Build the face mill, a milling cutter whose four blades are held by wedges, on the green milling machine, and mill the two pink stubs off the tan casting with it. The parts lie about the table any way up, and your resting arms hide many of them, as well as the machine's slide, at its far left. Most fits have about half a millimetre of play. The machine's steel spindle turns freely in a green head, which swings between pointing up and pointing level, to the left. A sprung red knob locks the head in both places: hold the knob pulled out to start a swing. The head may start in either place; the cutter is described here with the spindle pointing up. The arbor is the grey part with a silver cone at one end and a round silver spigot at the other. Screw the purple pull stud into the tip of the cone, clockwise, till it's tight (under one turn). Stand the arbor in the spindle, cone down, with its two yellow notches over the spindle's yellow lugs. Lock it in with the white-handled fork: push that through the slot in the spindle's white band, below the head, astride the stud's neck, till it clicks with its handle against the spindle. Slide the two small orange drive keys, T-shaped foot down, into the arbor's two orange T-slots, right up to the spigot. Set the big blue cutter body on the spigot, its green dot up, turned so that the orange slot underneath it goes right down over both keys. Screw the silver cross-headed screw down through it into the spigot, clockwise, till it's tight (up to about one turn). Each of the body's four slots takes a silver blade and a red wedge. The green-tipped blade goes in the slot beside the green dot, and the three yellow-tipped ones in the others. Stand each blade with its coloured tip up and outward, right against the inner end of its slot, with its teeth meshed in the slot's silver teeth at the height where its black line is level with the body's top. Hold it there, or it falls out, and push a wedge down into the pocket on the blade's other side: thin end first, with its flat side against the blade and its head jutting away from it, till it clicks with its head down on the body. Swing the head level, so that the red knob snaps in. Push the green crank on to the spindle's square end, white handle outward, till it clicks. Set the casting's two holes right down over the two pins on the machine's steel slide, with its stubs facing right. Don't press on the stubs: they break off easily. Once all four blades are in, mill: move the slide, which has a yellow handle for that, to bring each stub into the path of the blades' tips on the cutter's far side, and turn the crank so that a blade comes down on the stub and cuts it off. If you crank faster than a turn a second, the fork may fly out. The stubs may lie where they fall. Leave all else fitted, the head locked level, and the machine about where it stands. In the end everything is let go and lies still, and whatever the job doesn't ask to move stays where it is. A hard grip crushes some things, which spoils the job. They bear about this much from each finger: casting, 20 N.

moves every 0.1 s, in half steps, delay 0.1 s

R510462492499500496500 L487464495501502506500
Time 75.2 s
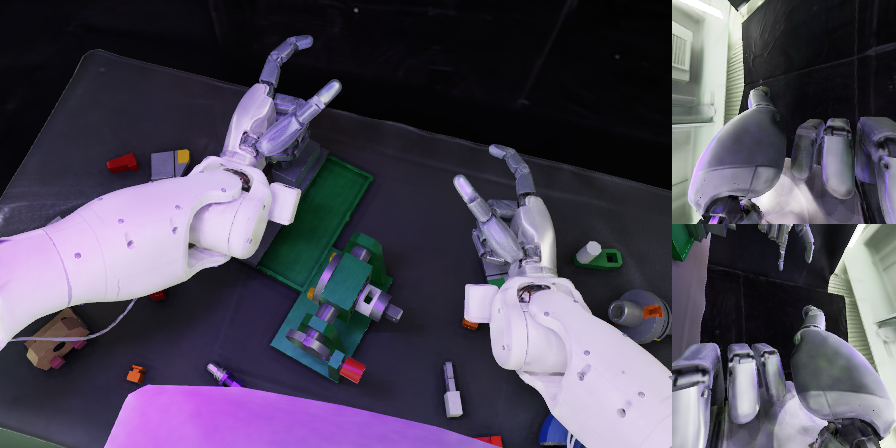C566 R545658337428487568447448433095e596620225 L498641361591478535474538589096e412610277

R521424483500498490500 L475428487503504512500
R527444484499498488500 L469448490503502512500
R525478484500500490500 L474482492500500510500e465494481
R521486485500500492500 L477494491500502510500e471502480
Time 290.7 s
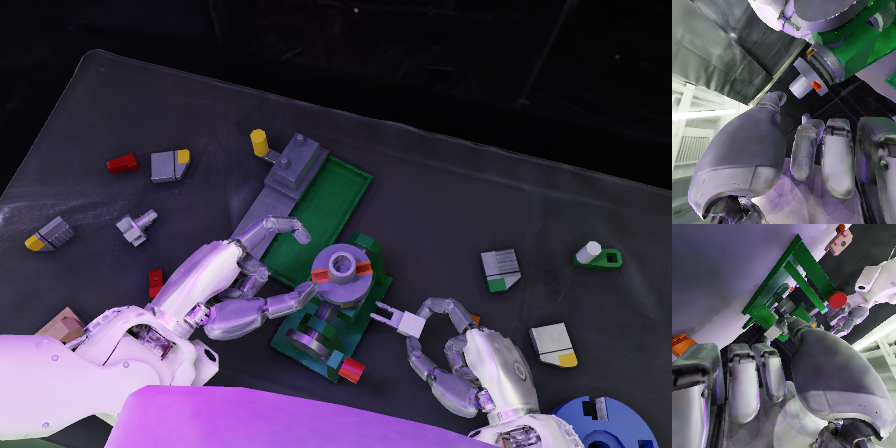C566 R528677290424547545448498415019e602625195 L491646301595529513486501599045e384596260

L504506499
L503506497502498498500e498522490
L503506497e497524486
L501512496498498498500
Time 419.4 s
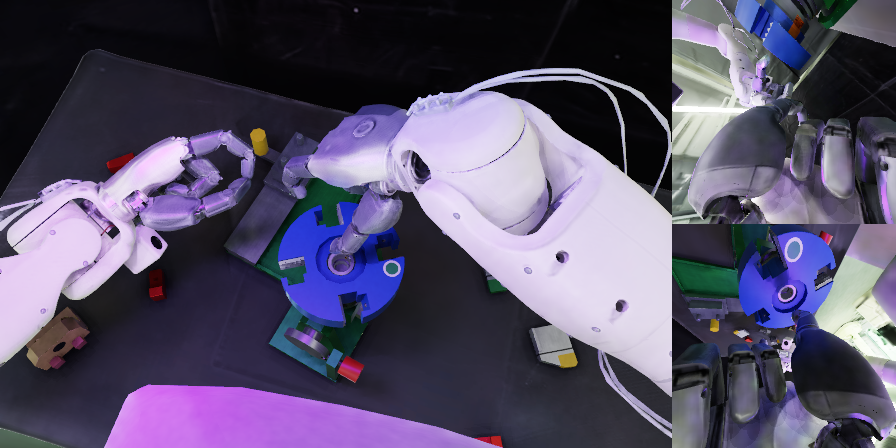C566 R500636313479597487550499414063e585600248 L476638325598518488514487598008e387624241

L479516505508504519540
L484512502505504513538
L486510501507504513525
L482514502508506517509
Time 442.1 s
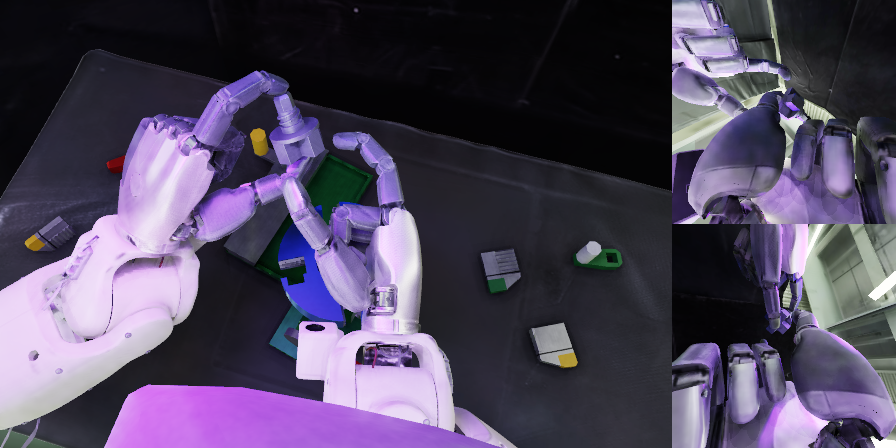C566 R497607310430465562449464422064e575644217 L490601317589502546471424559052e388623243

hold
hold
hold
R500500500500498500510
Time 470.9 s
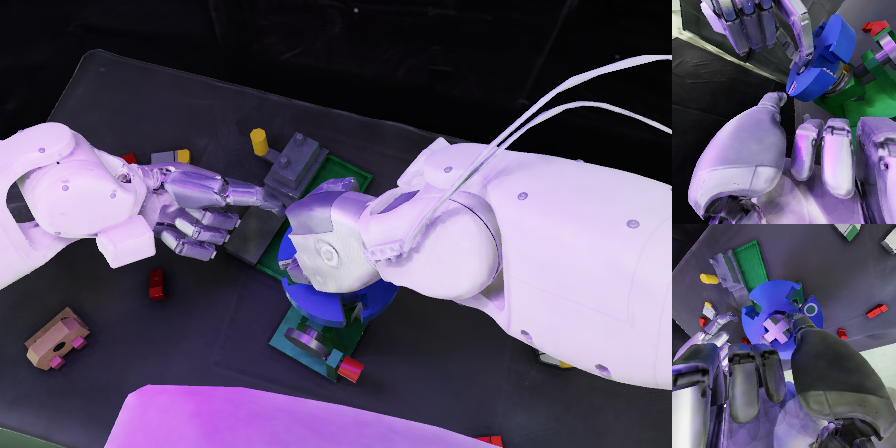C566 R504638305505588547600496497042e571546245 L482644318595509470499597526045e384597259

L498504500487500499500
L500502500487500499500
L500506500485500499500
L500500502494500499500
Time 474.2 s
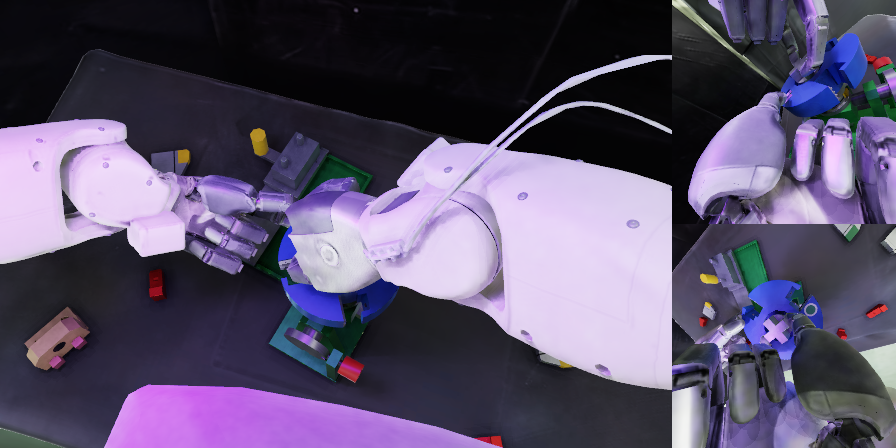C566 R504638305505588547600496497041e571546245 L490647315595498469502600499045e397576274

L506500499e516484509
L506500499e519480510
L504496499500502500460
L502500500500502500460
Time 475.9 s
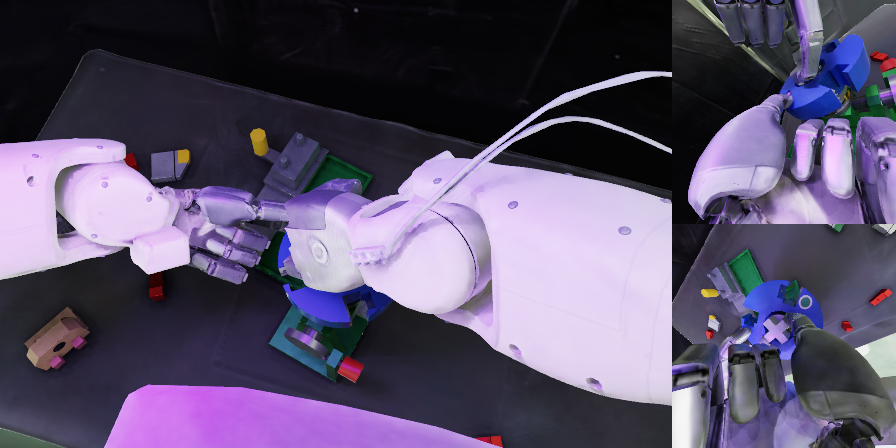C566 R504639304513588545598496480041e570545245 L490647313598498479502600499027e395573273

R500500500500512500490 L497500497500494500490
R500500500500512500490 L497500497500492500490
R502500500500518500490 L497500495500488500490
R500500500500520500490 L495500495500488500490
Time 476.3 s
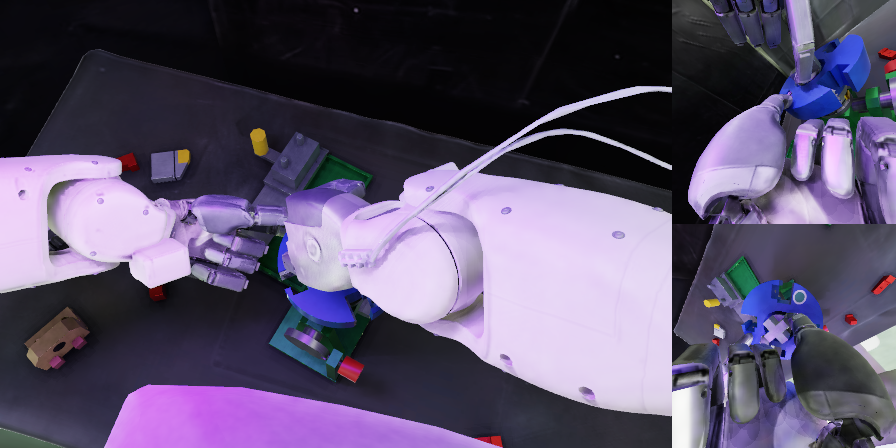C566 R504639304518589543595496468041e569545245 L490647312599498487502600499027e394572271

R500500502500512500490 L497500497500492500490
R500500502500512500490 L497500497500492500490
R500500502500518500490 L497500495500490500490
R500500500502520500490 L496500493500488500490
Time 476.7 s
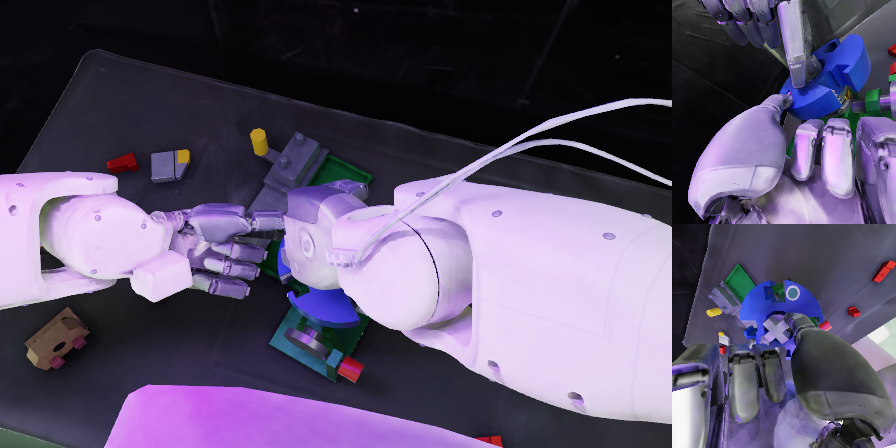C566 R504639304523589540590495457041e569544245 L489647311600498494502600499027e392572269

R500498502502512500490 L497500497498492500490
hold
hold
hold
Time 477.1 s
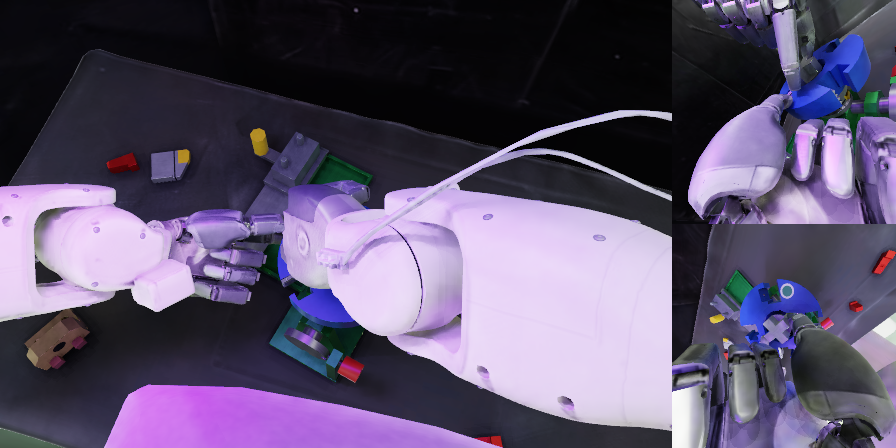C566 R504639304526589538587495451041e568544245 L489647311600498499502600499027e390572268

hold
R500500500500512500490 L499500496500494500490
R502500500500522500490 L496500493500486500490
R502500500500518500490 L496500493500488500490
R500500500500518500490 L497500495500488500490
R500500500500520500490 L497502495500488500490
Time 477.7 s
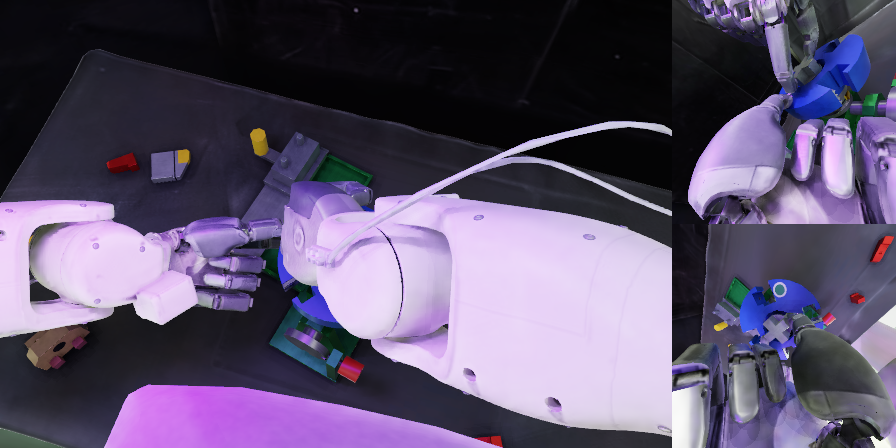C566 R504639304530589535581495442041e567545246 L488647310600498506502600499027e388573266

R502500500502520500490 L496500493500488498490
R502500500502512500490e508512506 L499500494500492500490
R500500502500512500490e508516508 L499500496500492500490
R500500502500518500490 L499500494500488500490
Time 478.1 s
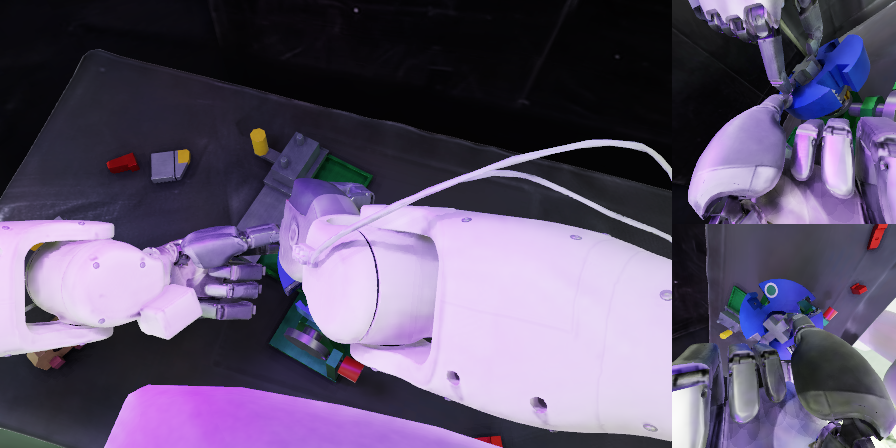C566 R504639304535589530572496431041e567546247 L488647308599498515502600499027e387574265

R500500500500520500490 L498500492500488500490
R500500500500512500490 L499500496500492500490
R500500500500512500490 L499500496500492500490
R500500500500518500490 L499500494500490500490
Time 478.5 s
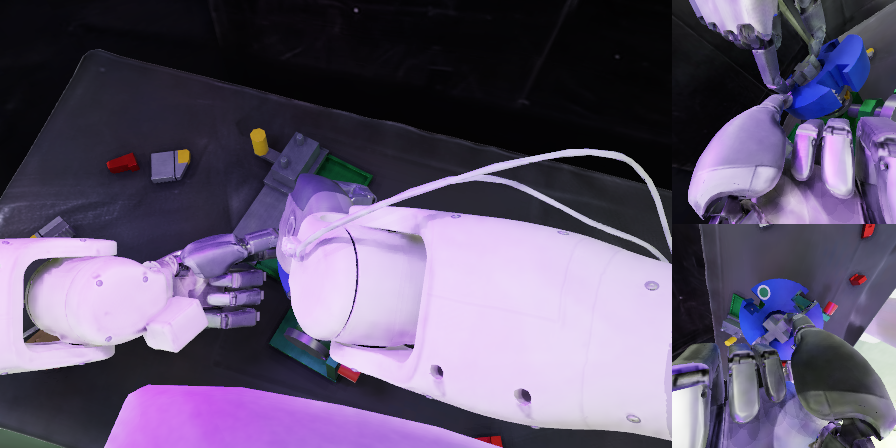C566 R504639304538589526563495422041e566548248 L487647307597498522502600499027e386575264

R500500500502520500490 L498500492500488500490
R502500500502512500490e506516507 L499500494500492500490
Re509514504
hold
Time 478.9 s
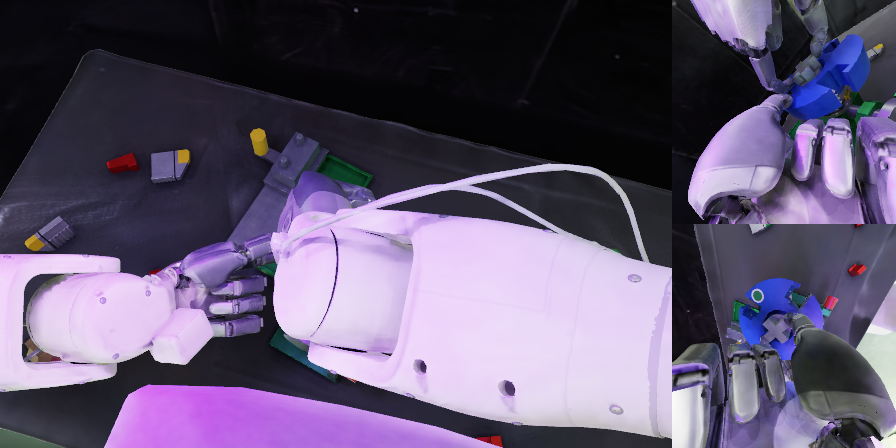C566 R504639304541589522555496416041e566550250 L487647306596498529502600499027e385575263

hold
hold
R500496502500500500522
R500492502500500500522
R500492502500486500518 L503500503500508500490
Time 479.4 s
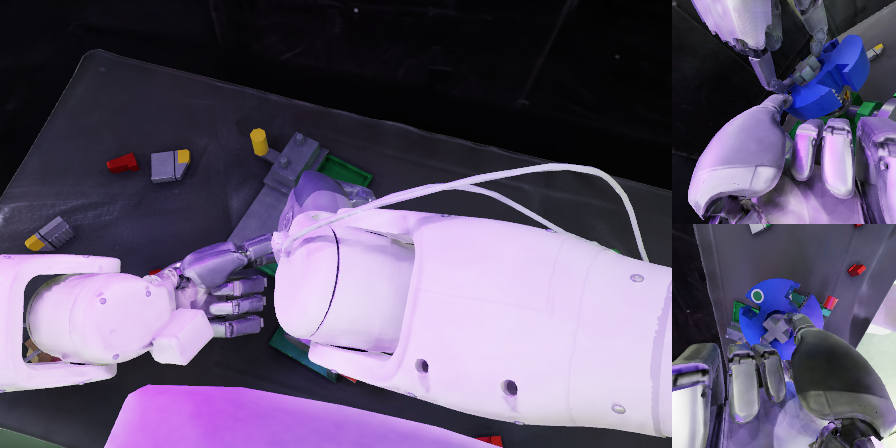C566 R504639304541589522554496416048e566550250 L487647306596498529502600499027e385575263

R500500498498472500500 L504500509500518500490
R500502498498470500500 L503500512500520500490
R498502498498470500500 L503500512502520500490
R498502498498468500500 L504500509502520500490
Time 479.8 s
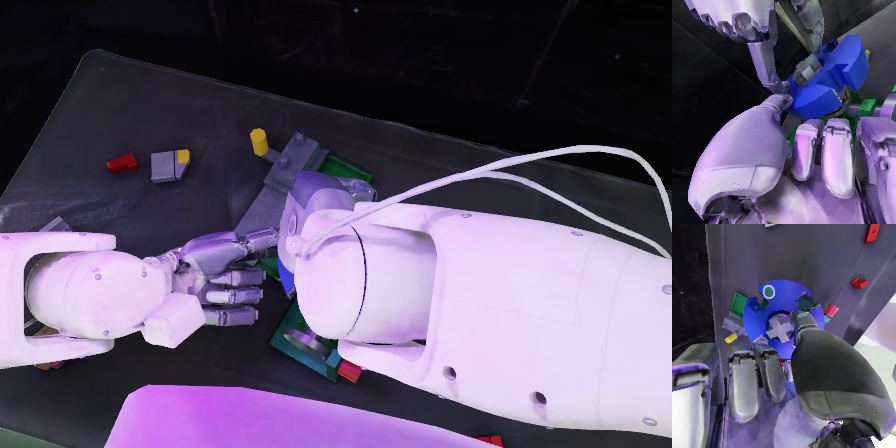C566 R504638304536588530569496428057e569548248 L488647308599498517502600499027e386574264

R498502498500468500500 L504500509500520500490
R497502497498468500500 L505500511500520500490
R495502495496468501500 L507500511500520500490
R498502498498470500500 L507498511500520500490
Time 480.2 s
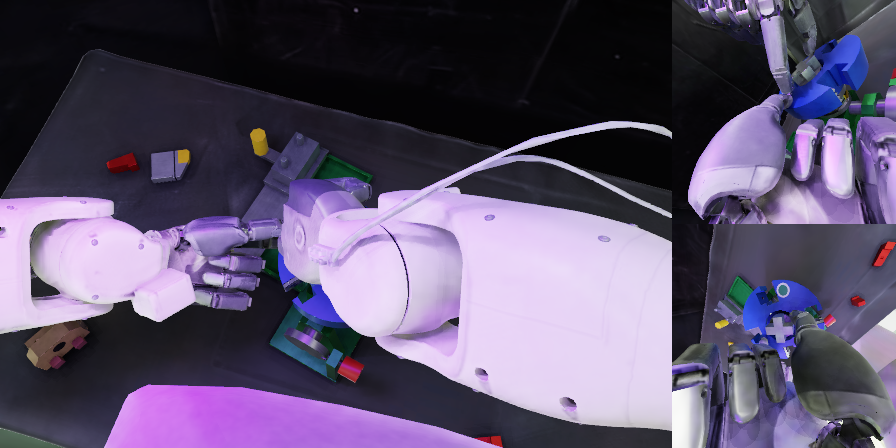C566 R504638305528588538585496447057e571547246 L488647310600497501503600499027e389573267

R500502498500470500500e516508497 L506498509502518500490
R500502498500482500500e512508499 L503500505502510500490
R497502497498484500500 L503500505500510500490
R497502497498478500500 L506500507500514500490
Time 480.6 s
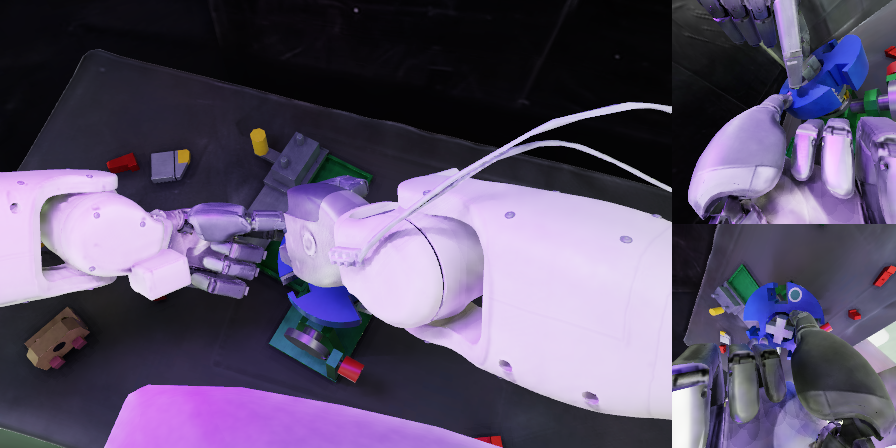C566 R504638305521588542593496463057e573548245 L489647312599497490503600499027e392572270

R500502498498482500500 L505500505500512500490
R500502498498482500500 L503498505500512500490
R499502496498480500500 L505498505500512500490
R499502496500480500500 L505500505500512500490
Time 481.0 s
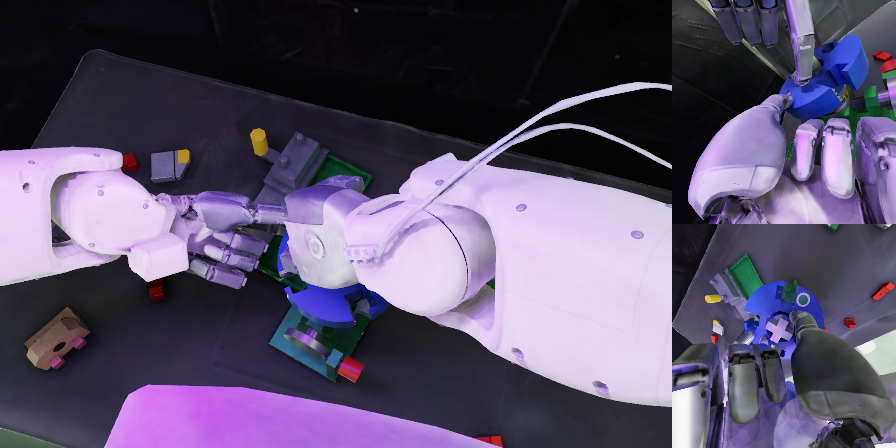C566 R504638305514588545597496477057e574549245 L490647313598497481502600498027e395572273

R498502498500488500500 L503500505502508500490
R498502498498488500500 L505500505502508500490
R497502497498480500500 L505500505500512500490
R499502496498478500500 L505500505500512500490e531486518
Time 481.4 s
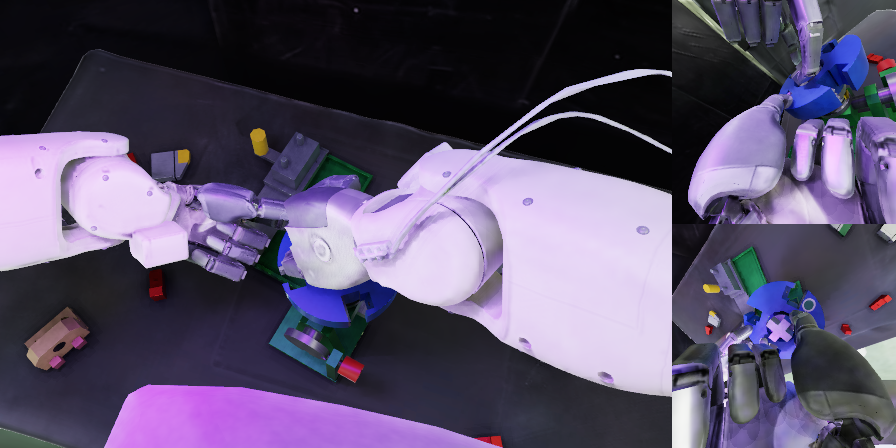C566 R504638305509588546599496489057e574549245 L491647314596497473502600498027e398572275

R500502498498488500500 L503500503500508500490e525482513
R500502498500498500494 L502498502
R499502496500498498494
hold
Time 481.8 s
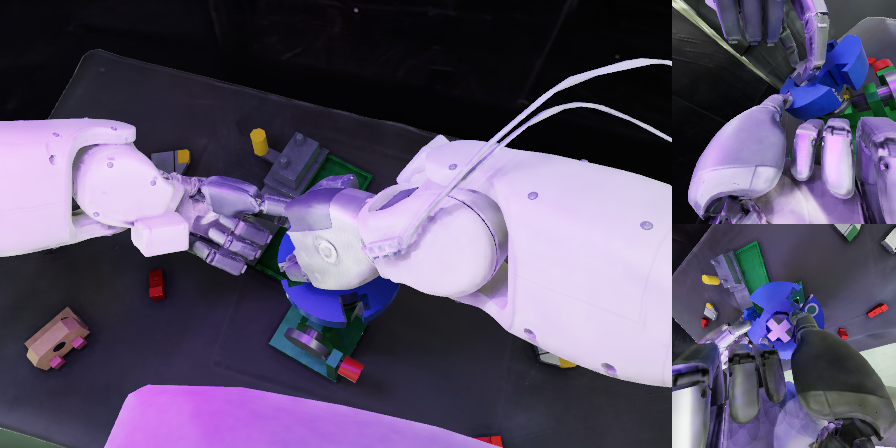C566 R504638305505588547600496496055e574550245 L491647314595497468502600498027e402570277

hold
hold
hold
R500504498
R500506498
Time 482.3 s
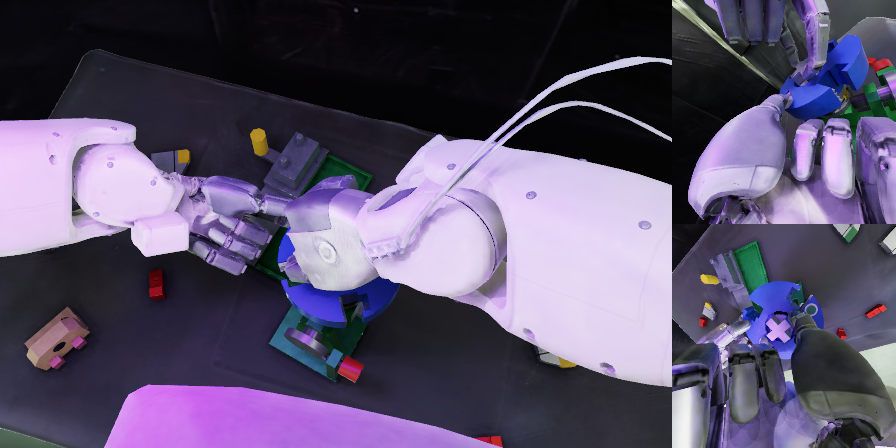C566 R504638305506588546600495497054e574549246 L491647314595497468502600498027e402570277

R500508500
R500506500e488490501
R500502500500500500460e489488498 Le509488502
R500500500500500500460 Le509488502
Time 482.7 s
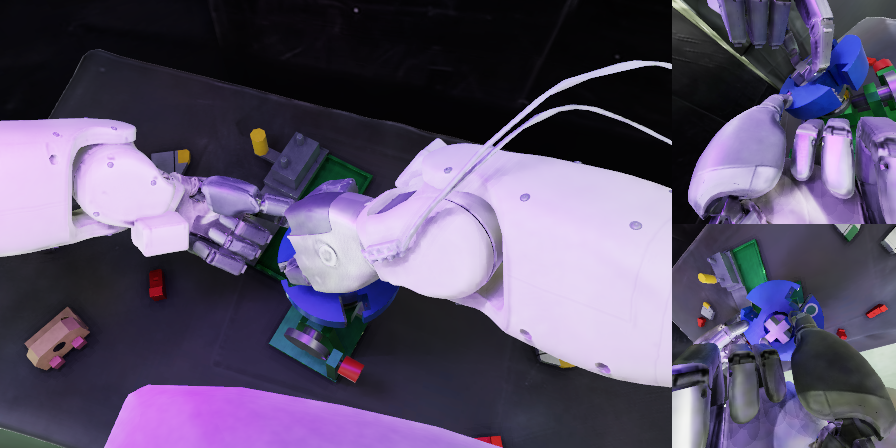C566 R504639305506589546600495497048e573549246 L491647314595497468502600498027e402570277

R500500500500502500462
R500500500500500500462
R500500500500500500462
hold
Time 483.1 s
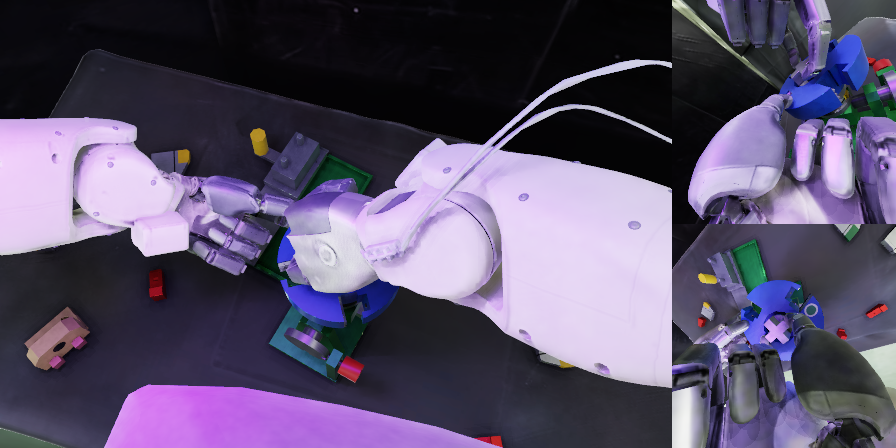C566 R504639305506589546600495497042e573549246 L491647314595498468502600498027e403569277

hold
hold
hold
R502500502500512500490 L498500498500492500490
R502500502500520500490 L495500495500486500490
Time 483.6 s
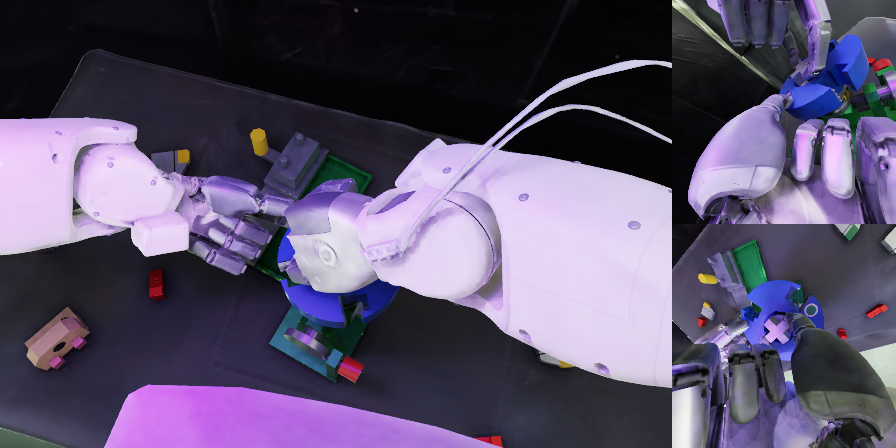C566 R504639305507589546600495494042e573549246 L491647314595498470502600498027e403569277

R502500500500518500490 L495500495500488500490
R500500500500518500490 L495500495500488500490
R500500500500520500490 L495500495500488500490
R500500500500520500490 L495500495500488500490
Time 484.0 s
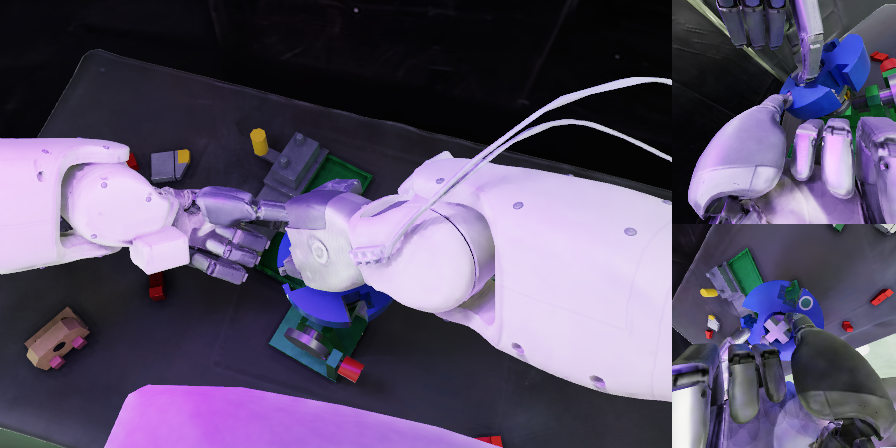C566 R504639305512589545598496482042e572548245 L490647313598497478502600499027e400568275

R500500500500512500490 L497500497500492500490
R500500500500512500490 L497500497500492500490
R500500500500518500490 L497500495500488500490
R500500500502520500490 L494500493500488500490
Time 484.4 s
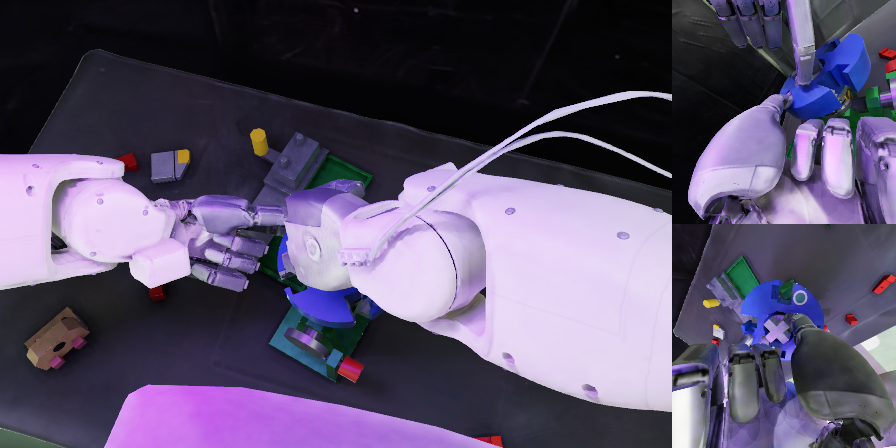C566 R504639305519589542595495468042e572547245 L490647312599497487502600499027e397568273

R500500502502512500490 L497500495500494500490
R500500502500512500490 L497500495498494500490
R500500500500518500490 L496500493498488500490
R502500500500520500490 L496500493500488500490
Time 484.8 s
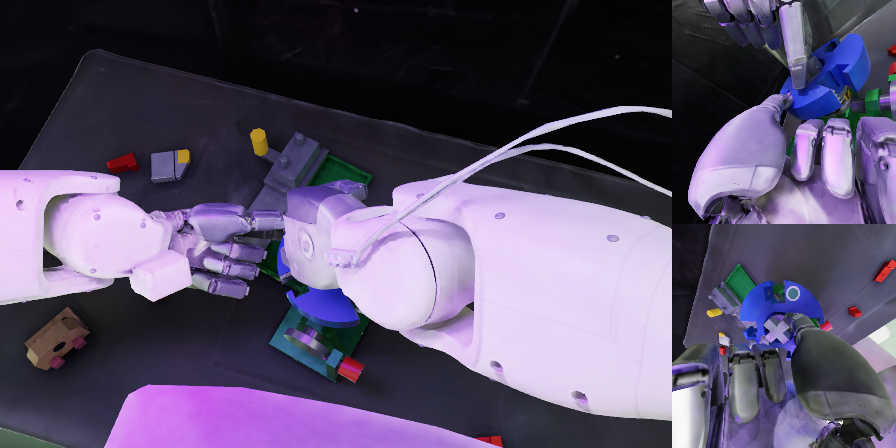C566 R504639304524589540590495457042e571547246 L489647311600498494502600499027e395568271

R500500502500512500490 L499500496500494500490
hold
hold
hold
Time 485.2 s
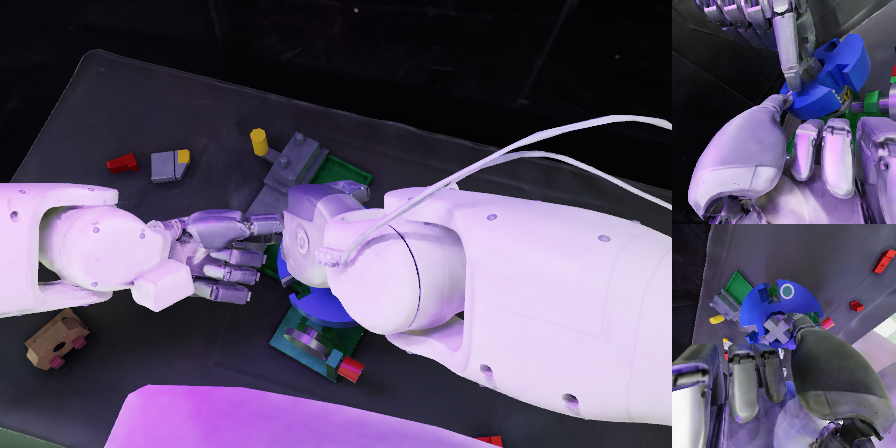C566 R504640304527589538587495451042e570547246 L489647311600498499502600499027e393568270

hold
R500500500500510500490 L497500495500492500490
R502500500500520500490 L496500493500486500490
R502500500502520500490 L496500493500488500490
R500500500502518500490 L497500495500490500490
R500500502500520500490 L497500495500488500490
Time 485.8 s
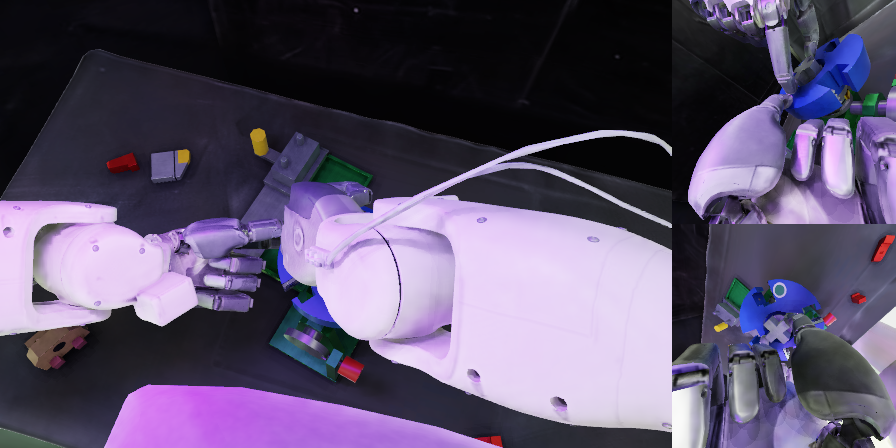C566 R504640304531589535580495440042e570548247 L488647309600498507502600499027e391569268

R502500502500520500490 L498500492500488500490
R500500500500500500490 L500500500500500500490
R500500500500500500490 L500500500500500500490
hold
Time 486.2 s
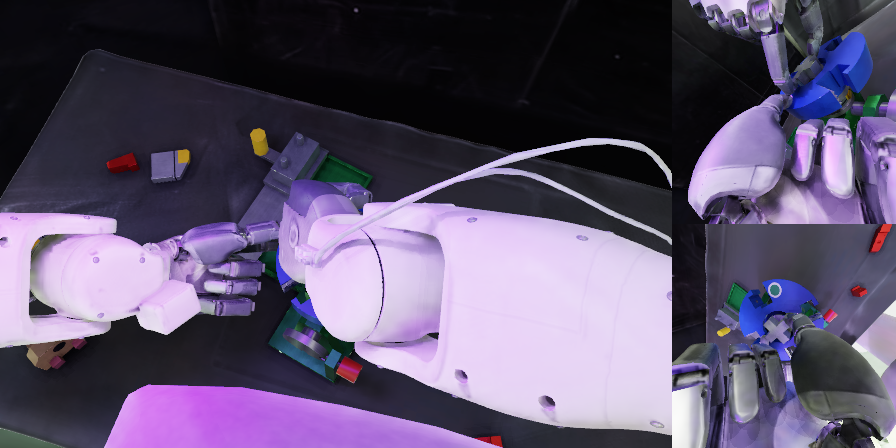C566 R504640304533589532575495434042e569548247 L488647309599498513502600500027e390569267

hold
hold
hold
R502500502500506500490 L499500496500498500490
R505500503502512500490 L499500494500494500490
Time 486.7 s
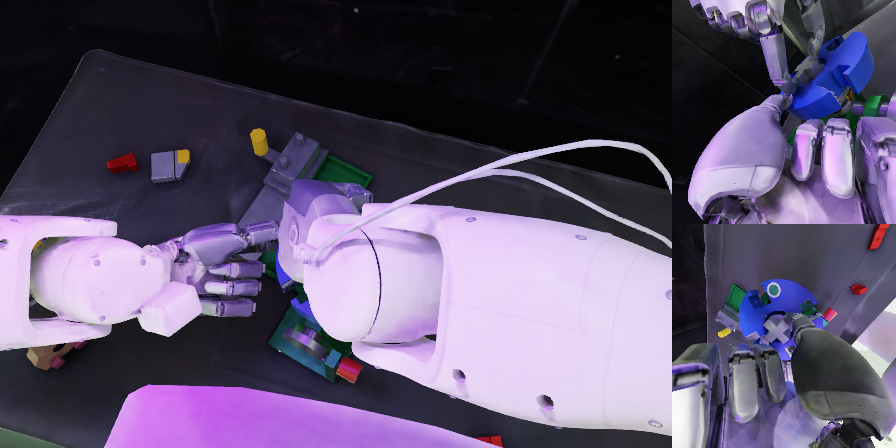C566 R504640304534589531574495433042e569548248 L488647309599498514502600500027e390569267

R500500500500500500490 L500500500500500500490
R500500500500500500490 L500500500500500500490
hold
hold
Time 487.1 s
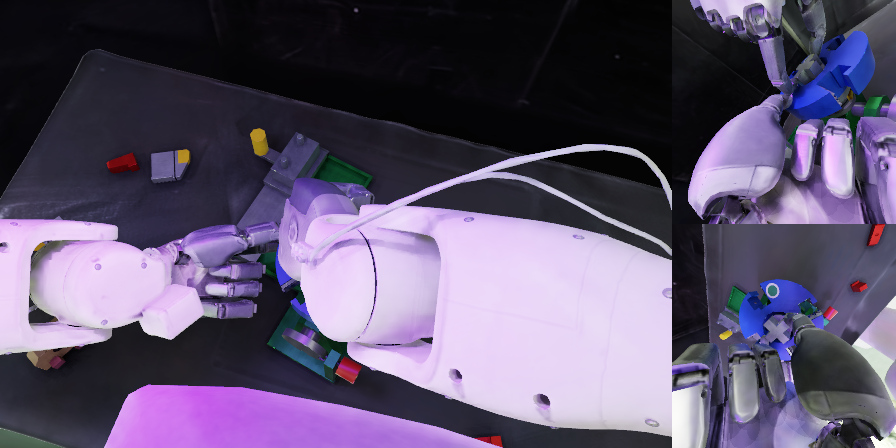C566 R504640304534589530572496430042e569549248 L488647309599498516502600500027e390570267

hold
R500500500500504500490 L498500498500496500490
R502500502500510500490 L499500496500494500490
R505500503502512498490 L499500494500494500490
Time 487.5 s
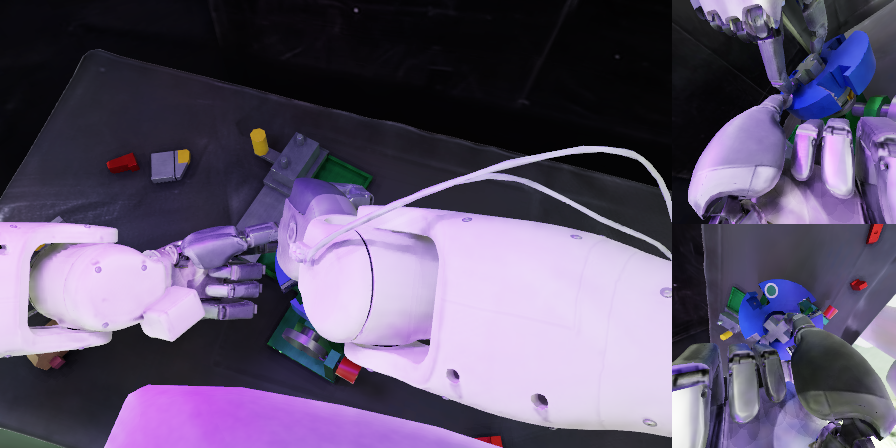C566 R503640304535589529570496429042e568549248 L487647309598498518502600500027e390570267

R500500500500500500490 L500500500500500500490
R500500500500500500490 L500500500500500500490
hold
hold
